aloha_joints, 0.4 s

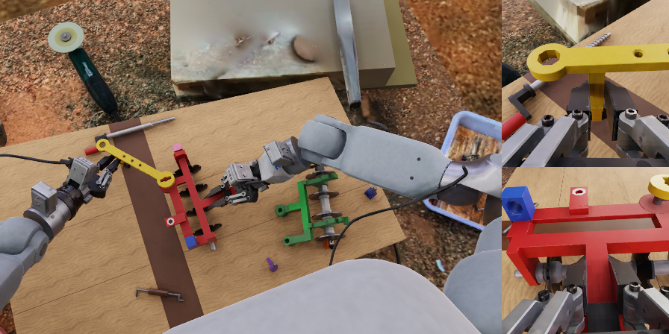R joints -35 49 -34 80 25 7 -46, 373 9 204, 0 86 -50, 100 0 0, 18. L joints 12 -39 70 -69 -64 -19 17, 553 169 194, 56 -67 -49, -77 -64 0, 12. Camera 101 9 1213, 30 -11 -95, -35 -94 0
[0.206, -0.679, 1.219, -1.210, -1.120, -0.324, 0.296, 0.12, -0.610, 0.857, -0.595, 1.389, 0.436, 0.118, -0.807, 0.18]

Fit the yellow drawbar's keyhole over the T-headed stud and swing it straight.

[0.201, -0.696, 1.226, -1.165, -1.113, -0.330, 0.356, 0.00, -0.610, 0.857, -0.595, 1.389, 0.436, 0.119, -0.807, 0.00]
